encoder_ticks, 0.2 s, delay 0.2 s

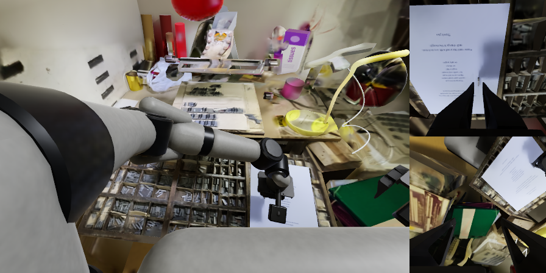R joints -74 119 -92 -129 -26 -24 -54, 220 -364 122, 0 -1 -100, 87 49 0, 89. L joints -54 -1 -92 -82 -48 -13 -67, 351 -150 -60, 10 1 -99, 19 98 3, 16. Torso joints 520. Base. Camera 64 61 522, 69 0 -72, 0 -100 0
1200,3400,999,580,1749,1775,1430,89,1434,2036,1005,1120,1501,1902,1284,16,520,0,0,2048

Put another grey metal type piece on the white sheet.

1200,3400,999,580,1749,1775,1430,89,1336,2212,963,911,1522,1907,1307,17,520,0,0,2047
